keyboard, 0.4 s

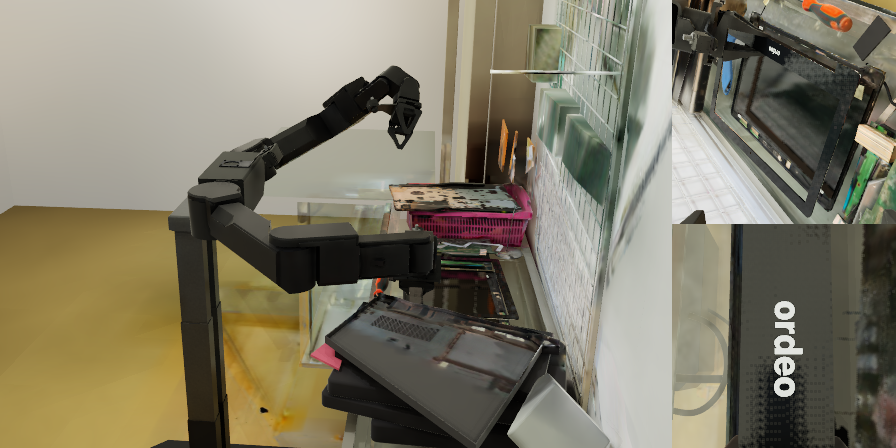R 178 708 1509, 5 85 52, 100 0 -9, 28. L 177 456 1909, -10 58 -81, -21 78 59, 60. Base. Camera 759, 0 34 94, 100 0 0

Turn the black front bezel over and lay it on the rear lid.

R> d1 f1 w2 i1 x28 L> d1
